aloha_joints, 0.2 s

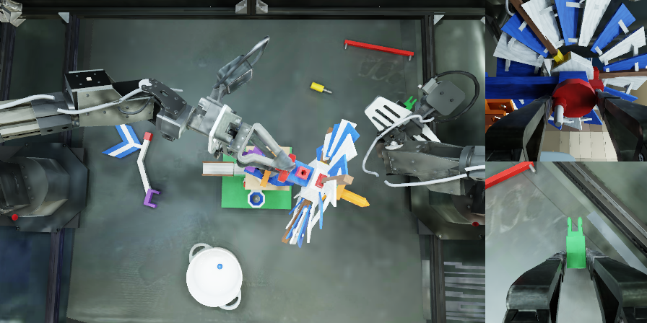R joints -16 -2 56 -45 67 145, 175 -343 50, 56 -45 -69, -63 -78 -1, 17. L joints 22 7 24 65 -52 -142, 34 -55 270, -40 -92 -5, 0 -5 100, 42. Camera 2 -4 694, 9 2 -100, 1 -100 -2
[0.388, 0.123, 0.421, 1.133, -0.907, -2.485, 0.69, -0.271, -0.038, 0.969, -0.787, 1.173, 2.526, 0.29]

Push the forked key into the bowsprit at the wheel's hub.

[0.388, 0.123, 0.421, 1.133, -0.907, -2.485, 0.00, -0.254, -0.070, 0.950, -0.732, 1.170, 2.482, 0.00]
